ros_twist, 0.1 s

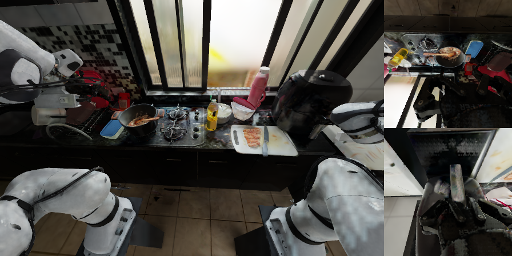R 507 -726 151, 64 0 -77, 0 100 0, 39. L 353 445 414, 51 -1 -86, -3 100 -3, 87. Camera -107 -5 717, 70 7 -71, 6 -100 -4

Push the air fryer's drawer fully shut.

right_twist: {linear: {x: 0.033, y: -0.001, z: 0.000}, angular: {x: 0.00, y: 0.00, z: 0.00}}
right_gripper: {position: 0.000}
left_twist: {linear: {x: 0.000, y: 0.000, z: 0.000}, angular: {x: 0.00, y: 0.00, z: 0.00}}
left_gripper: {position: 0.087}
